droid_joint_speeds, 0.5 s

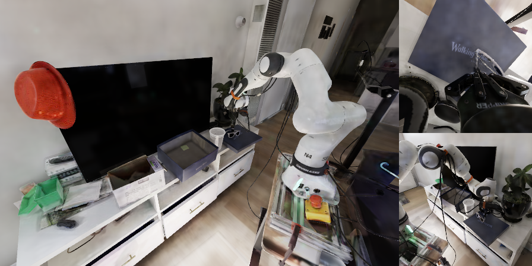R joints -46 51 4 -94 -7 139 -51, 464 -434 78, -11 7 -99, -21 97 9, 2. Camera 147 682 742, 42 -74 -53, -86 -51 3

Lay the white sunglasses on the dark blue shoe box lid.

[0.00, 0.00, 0.00, -0.01, 0.00, 0.01, -0.01, 1.00]
